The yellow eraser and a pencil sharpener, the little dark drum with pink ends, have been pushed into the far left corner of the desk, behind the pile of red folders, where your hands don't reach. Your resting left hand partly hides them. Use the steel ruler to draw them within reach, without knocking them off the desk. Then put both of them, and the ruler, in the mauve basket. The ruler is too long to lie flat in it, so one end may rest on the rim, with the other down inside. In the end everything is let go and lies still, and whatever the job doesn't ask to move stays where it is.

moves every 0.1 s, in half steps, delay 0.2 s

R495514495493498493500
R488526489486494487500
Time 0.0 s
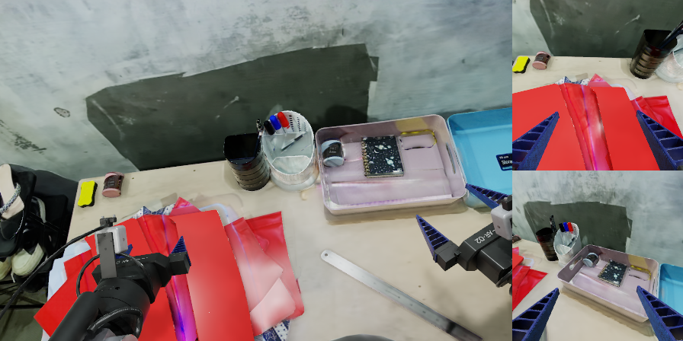C560 R555667321451526583587504549104e617619208 L425671312495559580600497508103e438665206

R475540481478488479487
R471556474471486474487
R465562469467484469482
R465566469466482467488
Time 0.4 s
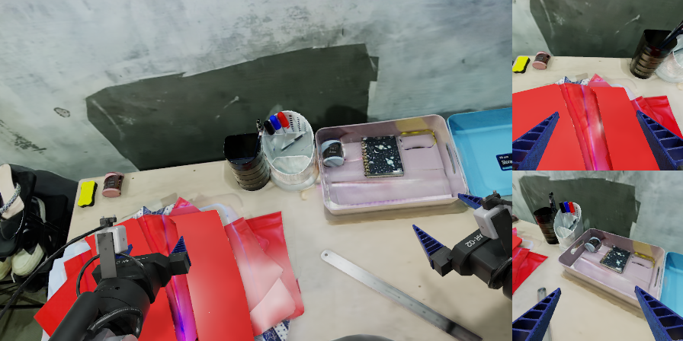C560 R552677317452546574584500554092e620616216 L425671312495559580600497508103e438665206

R463564468466482467484
R464564466466482465489
R465556462466482465486
R469550461464482464491
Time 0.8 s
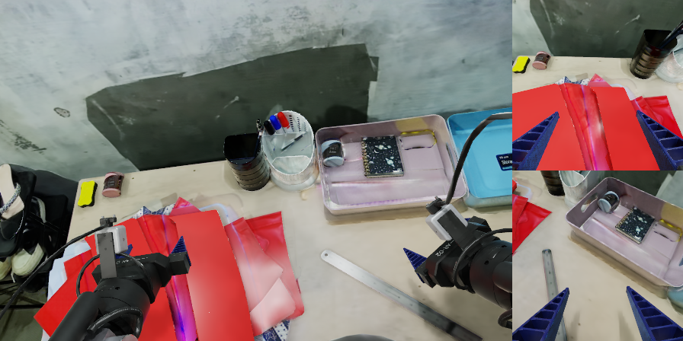C560 R546691310460575553577495564072e621616236 L425671312495559580600497508103e438665206

R471540460464482466489
R469534459466482467492
R474530458468484467490
R474526456467484469494
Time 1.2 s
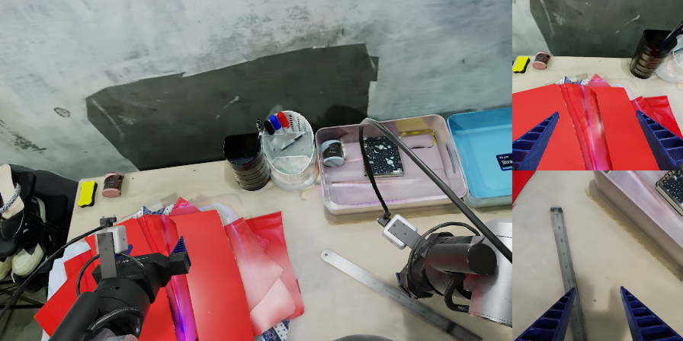C560 R542700302475592529568495573059e614623255 L425671312495559580600497508103e438665206

R481520464472486474493
R485516473478488479500
R490514480485492485500
R493510486490496490500e472488537
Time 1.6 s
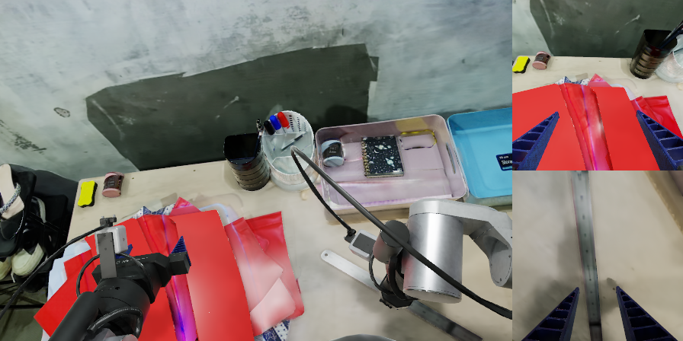C560 R538706292495600504559499581048e599632270 L425671312495559580600497508103e438665206

R497504493495498495500e489480526
R503500505
hold
hold
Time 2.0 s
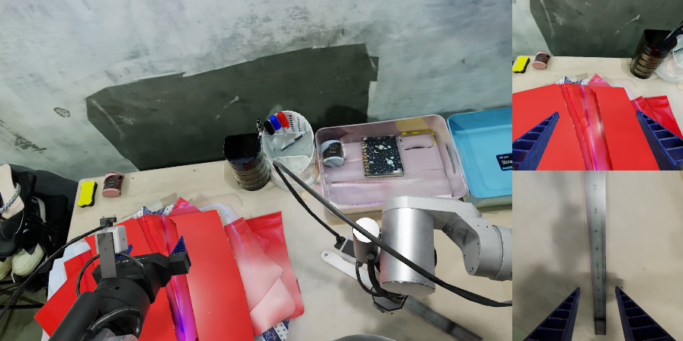C560 R537707290500600500557500582048e594632275 L425671312495559580600497508103e438665206

R502520500500500498495
R504542499500498498495
R501544494498498500494
R503538495e500500498
R500524498e501494504
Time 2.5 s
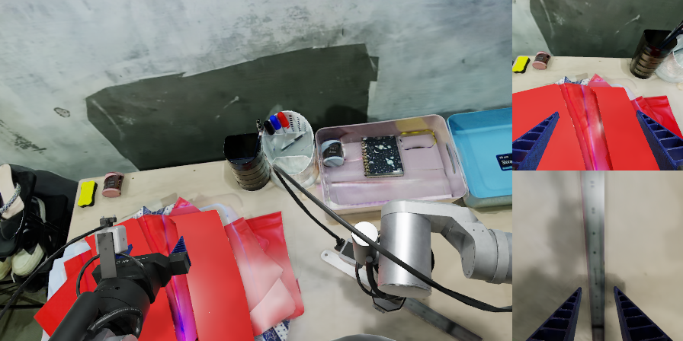C560 R537713291501600500556500583043e594633275 L425671312495559580600497508103e438665206

R504514501
R500510500
R500510500
R498506498500500500472
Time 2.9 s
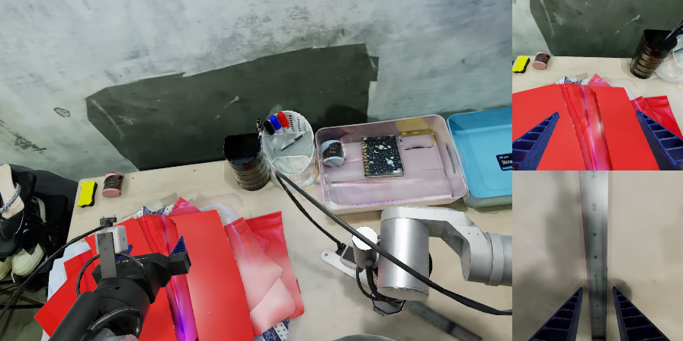C560 R538716291501600500556500583041e593633275 L425671312495559580600497508103e438665206

R498504498500500500472
R502504498500500500483
R500500498500500500488
R502500498500500500488
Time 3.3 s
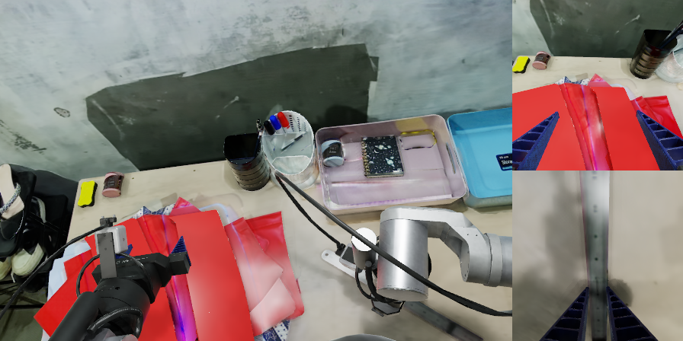C560 R537717290500600500556500583025e593633275 L425671312495559580600497508103e438665206

R502500498500500500488
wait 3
R500478500
R500456502
R490440510502500502490 Le462492488
R485436513503500505490 Le450490486
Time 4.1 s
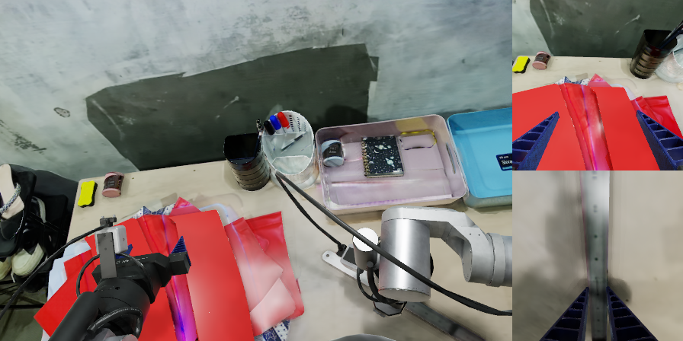C560 R538713290501600499556500583025e594632275 L425671312495559580600497508103e437665206

R464436528508496512490 L511494504498506491494
R446436538511494516490e496462530 L524484511498508479494
R430434547514492523490e492460531 L533466521500510467485e441480531
R426434553516490523490 L544460525498516457488e434474536
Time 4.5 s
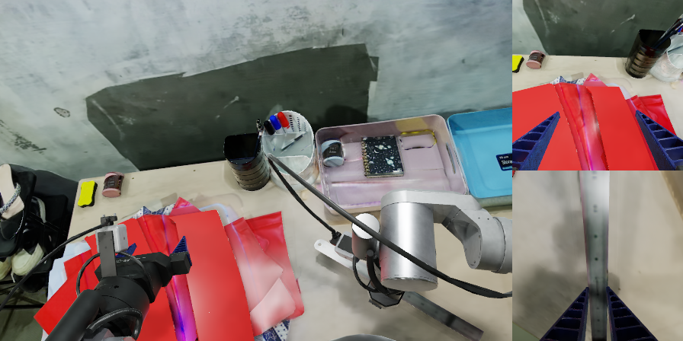C560 R533702293495600502555501583025e594628278 L428670312501560580600492505100e432663207

R422432552515490525490 L546454527497518455480
R419430551515490527490 L549450530496518450486
R419432551513490527490 L551448532494518446479
R419432551513492525490 L549452532492518445486e473476546
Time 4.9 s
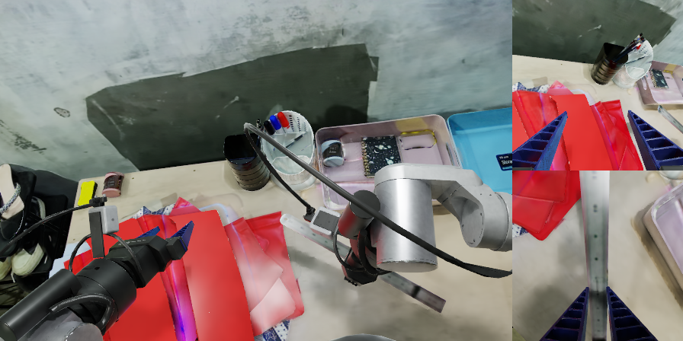C560 R516687305475596513548501588025e592622284 L441660318535554577590457490074e424660216

R425436548514492523490 L545456529494516450482e474476538
R428440543512492523490 L540460526493514454488
R442450535509494518490 L534466523493512462486
R451458531509494516490 L527472520494510470492
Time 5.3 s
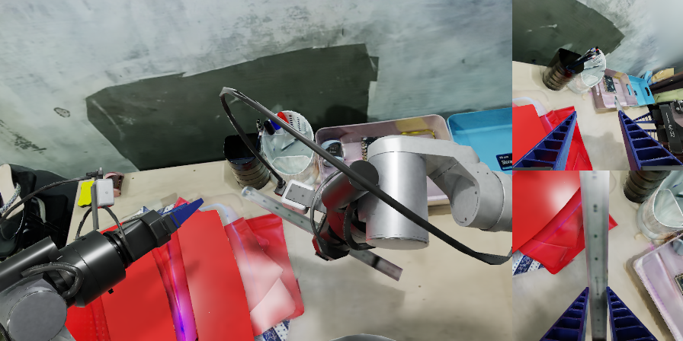C560 R501674314459589519543501590025e588620287 L453650324563537568565427479051e423657226

R465470522506496511490 L514482513494506478493
R475478515504498509490 L506488509495504485500e475488503
R484486507 L497496505495500493500e472490497
R493494503 L494506501494498501500
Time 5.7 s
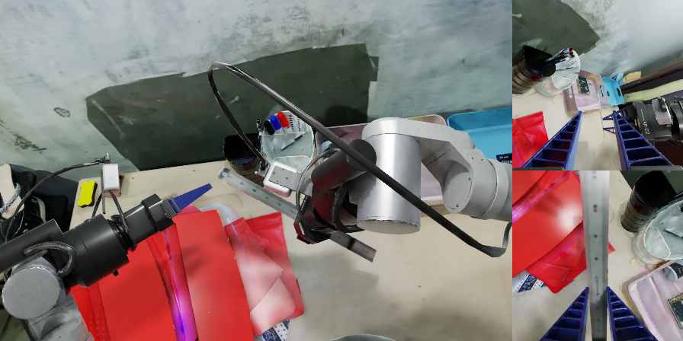C560 R493668319451584522540500592025e586620288 L459644327573525563550417475040e425655230

R498496502 L492506500494498501500
R496496501 L492504498494498501500
R496498501 L492504500494498501500
L492504500
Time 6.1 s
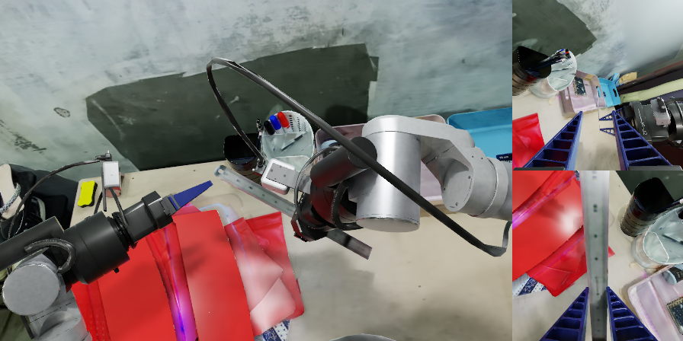C560 R493668319450584522540500592025e585620288 L459644327573525563549417476040e423655230

L496502499
L498500500
hold
hold
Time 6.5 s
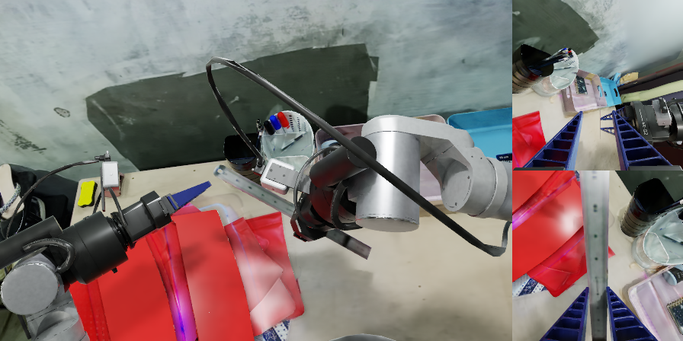C560 R493668319450584522540500592025e585620288 L458645327573527563550416478040e422654230

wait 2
L512502511500500500493
L526506523500500500493
L537510530500500500489
L539512530500500500493
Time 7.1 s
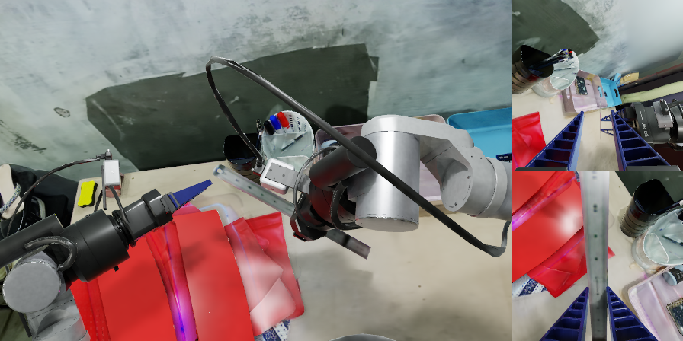C560 R493668319450584522540500592025e585620288 L459645328573527563550416478036e422654231

L532510525500500500493e496494509
L523508519e487492506
L511506508498502502473
L504502501498502500475
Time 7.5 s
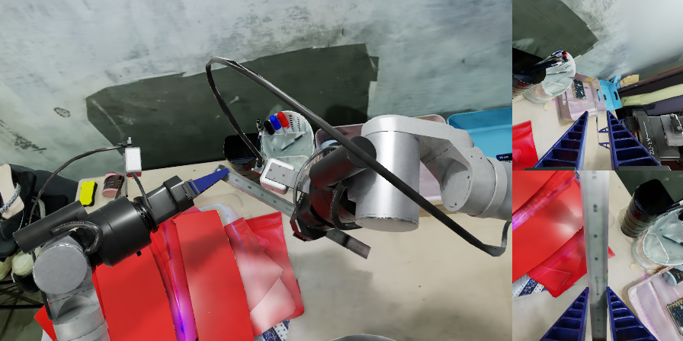C560 R492668319450584522540500592025e585620288 L466647334573527563550416478025e424654234

L498500500500500500488
hold
Le487498493
Le487498493
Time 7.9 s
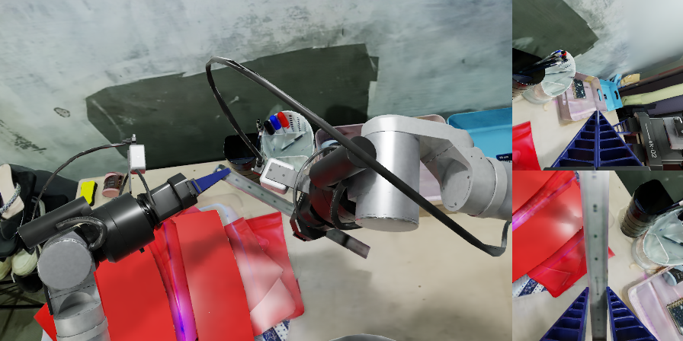C560 R492668319450584522540500592025e585620288 L467647334573527563550416478002e423653234

hold
hold
hold
R502500498500500500533
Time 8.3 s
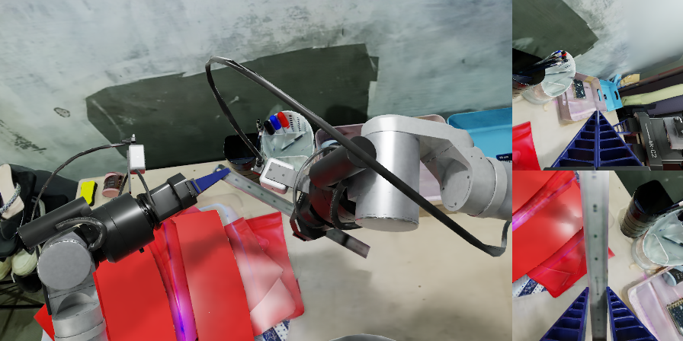C560 R492667320450584522540500592025e585620288 L467647334573527563550416478002e422653234

R502500498500500500533
R502500500500500500523
R502500500500500500505
hold
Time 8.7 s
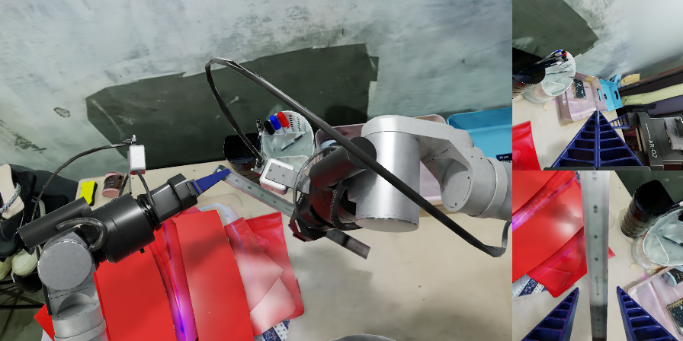C560 R492667319450584522540500592053e585620288 L467647334573527563550416478002e422653234

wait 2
R515486495
R528470491
R540476496502508500500 L487488504505496507499
R542488496504514503500 L472474509507494514499
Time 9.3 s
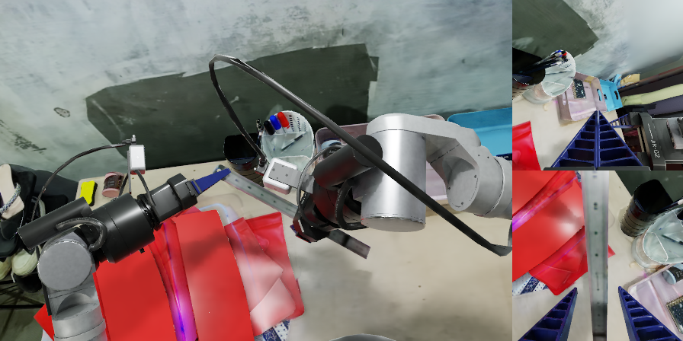C560 R494666319450584522540500592056e588619287 L467647334573527563550416478002e421652234

R547516501505524505505 L450452515515490527499
R551534508508534510505 L435436518520488534499
R556548505508538510507 L423418519526486542499
R556552503510540510505 L410414523527484548499
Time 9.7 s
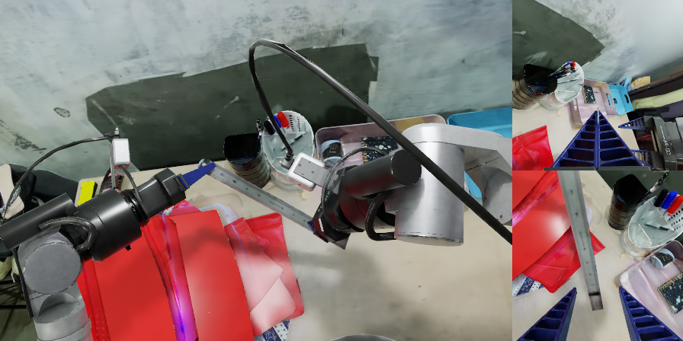C560 R505666320451580534556498583060e597619280 L458639337563533570565428475002e415648235

R555550503508538512506 L404422520529482551499
R553550500506536511500 L403438518529482551499
R546542503507532507500 L404460512529482551499
R535536499505526507500 L400468511529482551499
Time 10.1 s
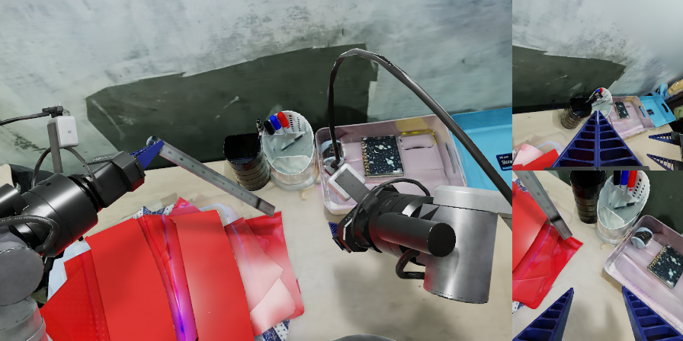C560 R517676322458573554577498563067e605625268 L438625341541537583588461474002e406641235

R523526496503518505500 L397490504527482550499
R515520495501512504500 L395498504527482548499
R507510497500506502500 L394510501525482548499
R500506498 L390512501525482548499
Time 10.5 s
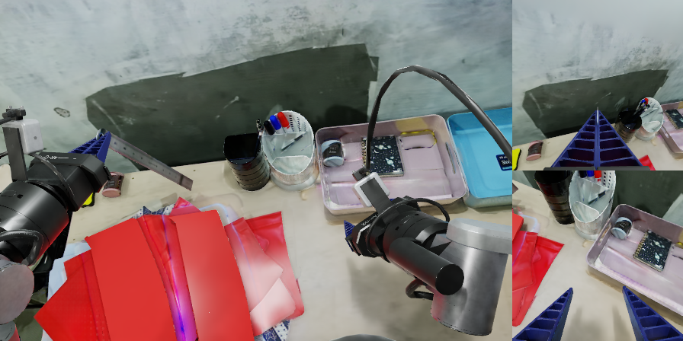C560 R522681323463569562586499551067e608630261 L417621343517529594598501482002e402641228

L390526501517486536499
L389540503512488523499
L402544503506492511499
L418546502
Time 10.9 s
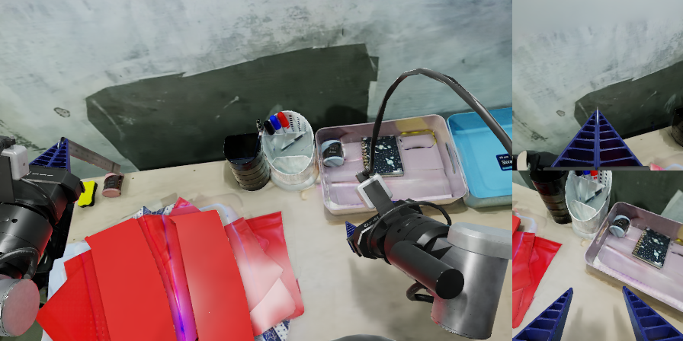C560 R523681323464570562586500551067e608631259 L396625343501516599595530494002e400643218

L438532502
L453526499
L478514500
L490508500
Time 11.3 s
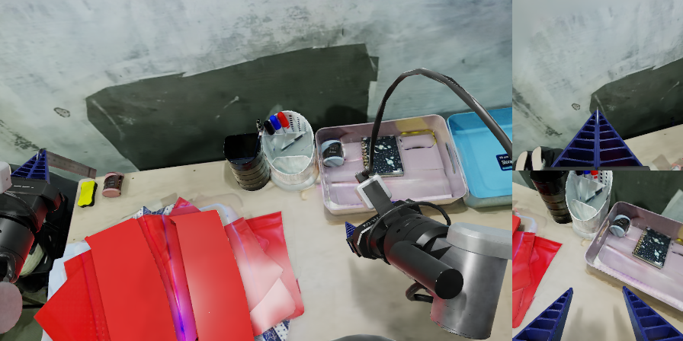C560 R523682322464570562586500551067e608631260 L383631344500515599595531495002e398642214

hold
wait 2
L498522500
L500544498
L501560496
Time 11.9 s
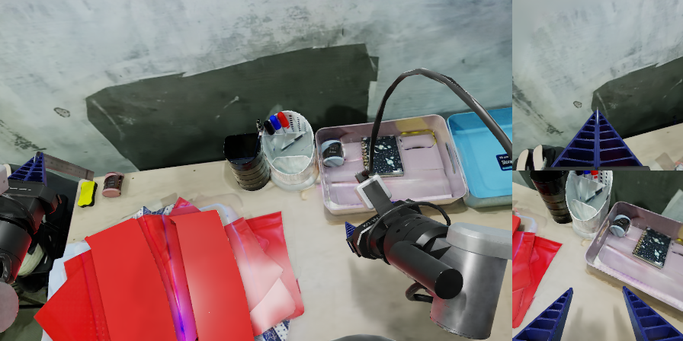C560 R523682323464570562586500551067e608631260 L382633344499515599595532496002e398642213

L501556496
L511534496
L521518496
L531502496
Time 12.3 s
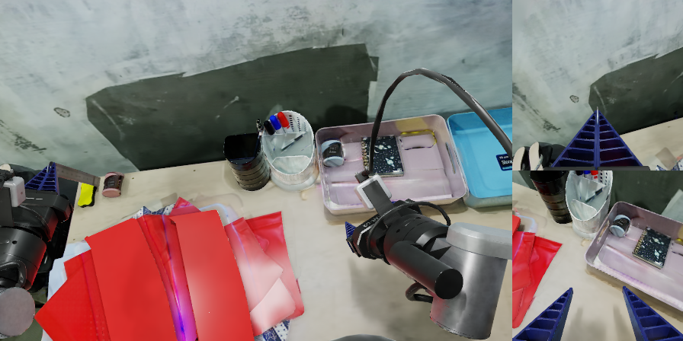C560 R523682323464570562586500551067e608631260 L383643343499516599595531496002e400645212

L536500495
L544498494500502498499
L548496493500504498499
L555496490
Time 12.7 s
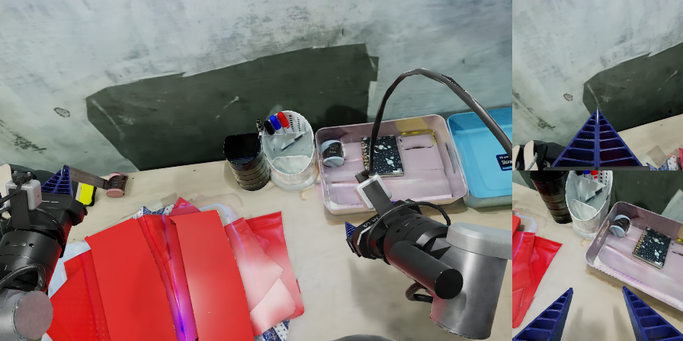C560 R523682323464570562586500551067e608631260 L390644342500516599595531495002e404649211

L559498491500504500499
L565498490
L561498490500504500499
L563498490500506498499
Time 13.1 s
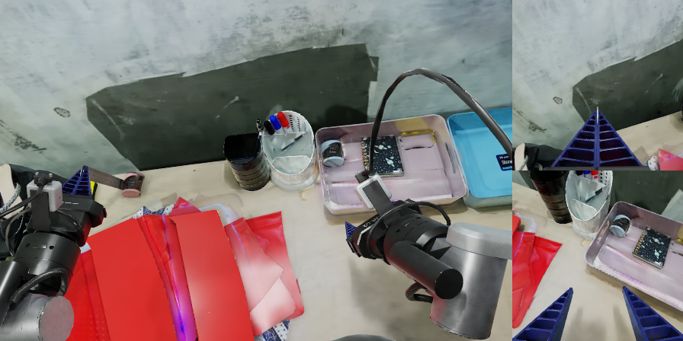C560 R523682323464570562586500551067e608631260 L400644341502517599595531493002e408652210

L561498490
L561498490500504498499
L564496488500506498499
L560498487
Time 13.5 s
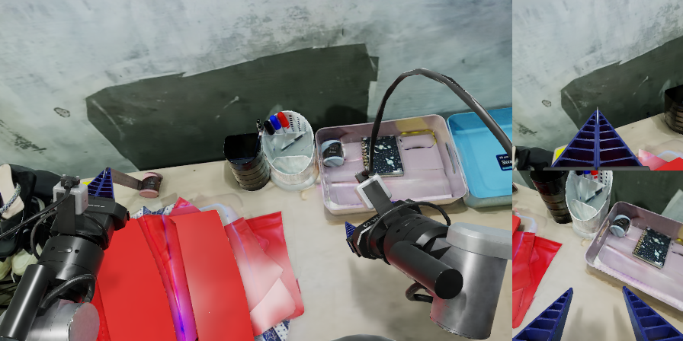C560 R523682323464570562586500551067e608631260 L414644339505517598595530490002e415657210

L562498488500504500499
L564498488500506498499
L562498488
L560500485500506500499
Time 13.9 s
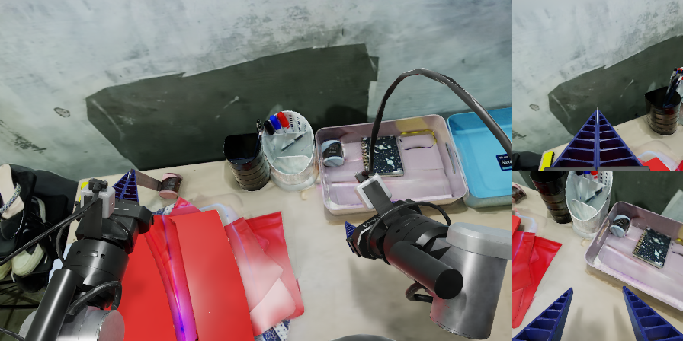C560 R523682323464570562586500551067e608631260 L424644337508517598595530487002e421660209

L560498483500508500499
L557498481500508500499
L560498477500510498499e499500484
L556498474500510498499e492498480
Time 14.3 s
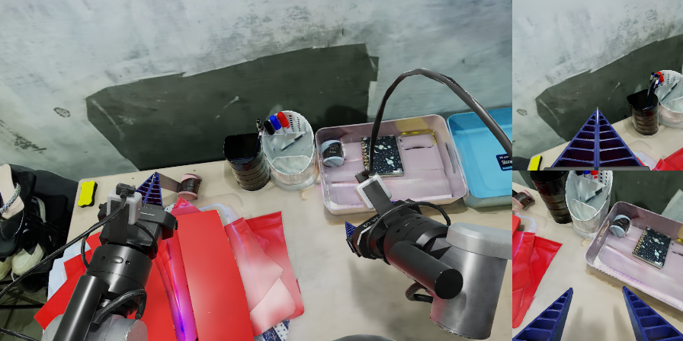C560 R523682323464570562586500551067e608631260 L436644334512517598594530483002e426662208

L554498474500508500499
L543498478500506500499
L534498482500506498499e496498487
L516498491e489496492
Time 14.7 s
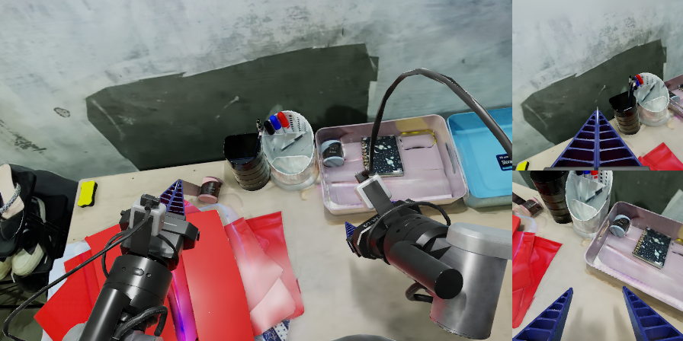C560 R523682323464570562586500551067e608631260 L447643329518517597593529478002e426662205

L505498497
hold
hold
hold
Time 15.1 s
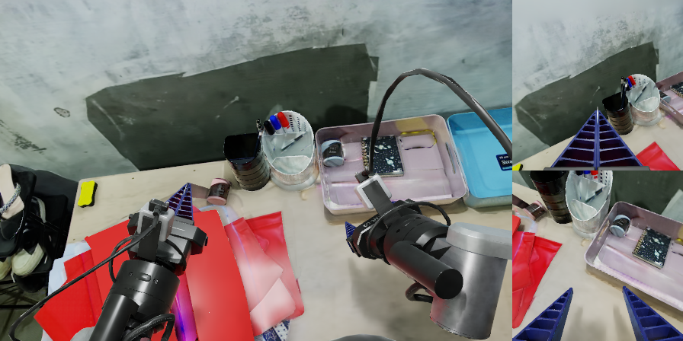C560 R523682323464570562586500551067e608631260 L450644327520517596593529476002e425662204

L498498512502504500499
L497496524502508502499
L490498518498516502499
L490496508498524500499
L483498503498524502499
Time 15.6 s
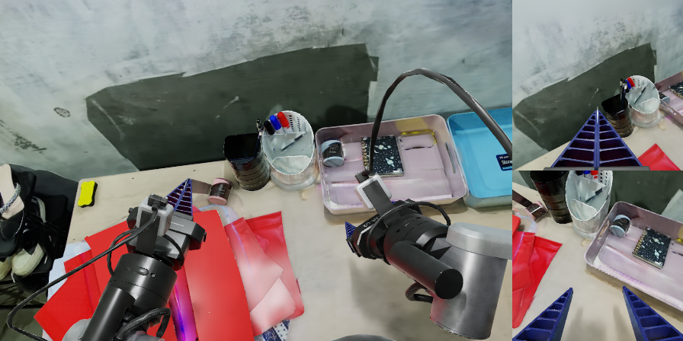C560 R523682323464570562586500551067e608631260 L451643330525517595591528471002e421659206

L483498503496524501499
L500494502493516503499
L512492500491506502499
L531488496492500498499
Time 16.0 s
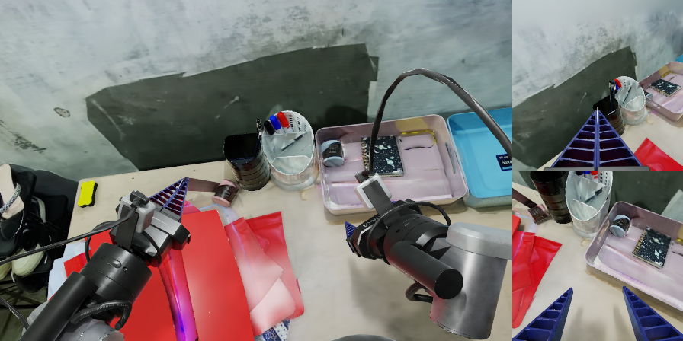C560 R523682323464570562586500551067e608631260 L449643330542520588584527453002e405650208

L536488495492492498499
L538488493495484495499
L536488495497478493499
L534490494497476493499
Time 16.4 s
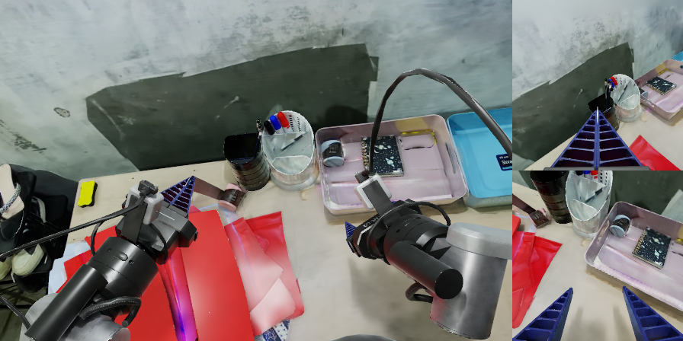C560 R523682323464570562586500551067e608631260 L454641329537525590588523458002e410652212

L534490494499476494499
L533490496499476494499
L535494497500476492499
L535494499500476492499
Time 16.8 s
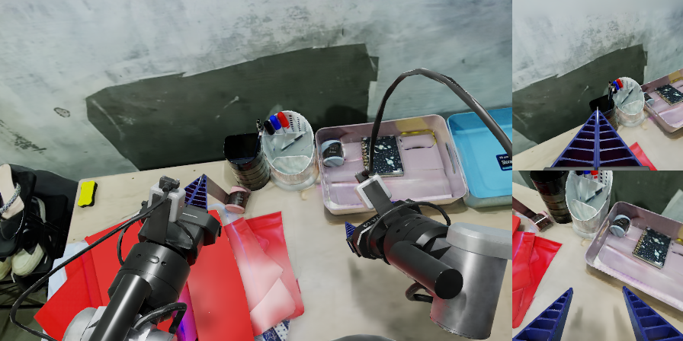C560 R523682323464570562586500551067e608631260 L459640329519526595595519475002e425660216

L535498497499476494499e546504525
L527498497499480496499e513496529
L524498501500488498499
L512500502500494498499
